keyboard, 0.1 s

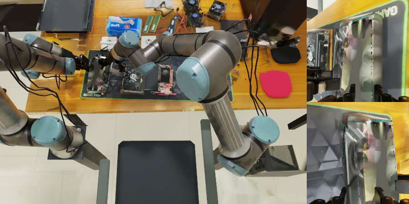R -250 1073 635, -48 87 6, -87 -49 11, 47. L -340 1071 640, 70 71 -1, -71 70 2, 32. Camera 1121, -1 92 38, 100 1 0

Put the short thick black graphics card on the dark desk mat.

R> d1 f2 x1 L> a2 f1 x1
